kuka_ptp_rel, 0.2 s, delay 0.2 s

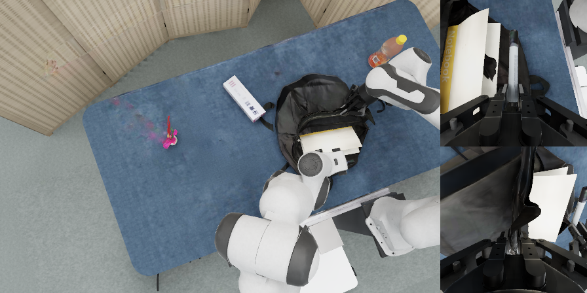R joints 6 2 -9 -142 36 128 34, 428 -187 138, -13 46 -88, -93 26 28, 12. L joints -123 -22 87 -167 -2 178 19, 251 -56 93, -6 -41 -91, -99 11 1, 15. Camera 248 360 1383, 15 -5 -99, -31 -95 0

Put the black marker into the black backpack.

R: GRIP(0.0)
L: PTP_REL {A1 -5.91, A2 1.83, A3 3.61, A4 0.61, A5 -4.37, A6 2.24, A7 -4.51}
L: GRIP(0.0)
